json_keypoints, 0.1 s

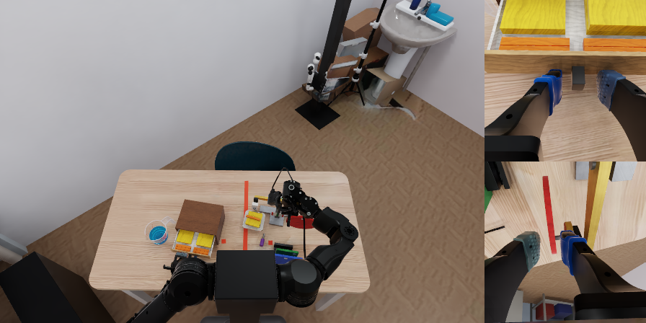R 317 -182 231, 10 -22 -97, 97 -19 14, 21. L 174 222 86, 84 -15 -52, -17 -98 1, 33. Camera -180 -2 1279, 57 1 -82, 1 -100 -1
{"right": {"points": [304.7, -155.6, 347.4, 296.8, -177.7, 227.9, 336.6, -185.4, 233.7]}, "left": {"points": [73.5, 240.6, 148.6, 169.9, 196.2, 86.7, 179.1, 248.6, 86.3]}}

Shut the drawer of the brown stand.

{"right": {"points": [304.8, -155.5, 347.2, 296.6, -177.6, 227.7, 337.0, -185.4, 233.6]}, "left": {"points": [111.4, 234.9, 150.2, 208.9, 190.6, 90.2, 218.2, 242.1, 90.0]}}
